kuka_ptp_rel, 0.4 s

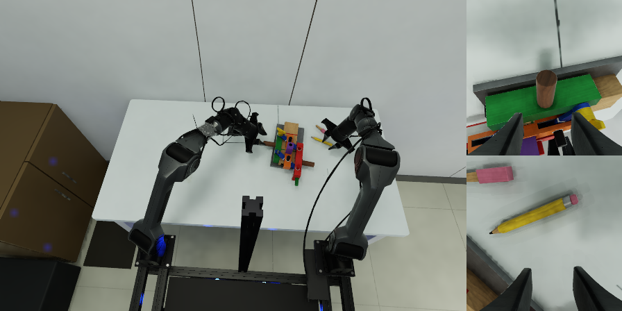R joints -11 120 -90 16 59 31, 432 -340 66, 9 21 -97, -75 -63 -21, 34. L joints -30 134 -111 -38 49 -88, 429 -65 91, 11 -63 -77, 96 -14 25, 39. Camera -179 21 1016, 49 3 -87, 4 -100 -1

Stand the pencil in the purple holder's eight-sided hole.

R: PTP_REL {A1 -1.74, A2 3.10, A3 -3.09, A4 1.65, A5 0.34, A6 13.24}
R: GRIP(33.0)
L: GRIP(39.7)
